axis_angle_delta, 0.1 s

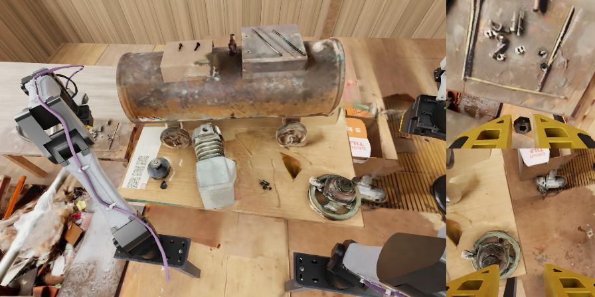R 254 -350 297, 43 -10 -90, -20 -98 1, 29. L 371 610 68, 16 12 -98, 34 -94 -6, 12. Camera -90 -20 694, 54 14 -83, 14 -99 -7

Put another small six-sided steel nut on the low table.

right position: 0.0 0.0 0.0; rotation: 0.63 0.34 0.69 0.1; gripper: 2.9
left position: 1.7 1.3 -5.5; rotation: -0.41 0.29 -0.86 5.7; gripper: 0.8
